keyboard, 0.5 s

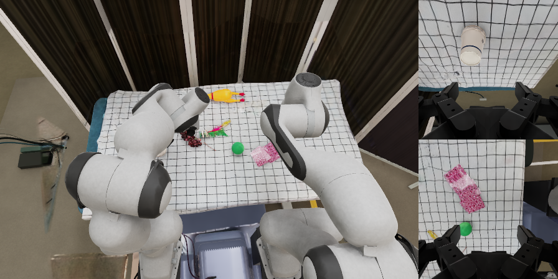R 258 870 486, -1 100 -1, 2 -1 -100, 85. L -229 974 558, -59 81 -4, 6 0 -100, 85. Camera 1184, -2 87 49, 100 2 0

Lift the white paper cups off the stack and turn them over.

L> a10 f39 w21 q1 j10
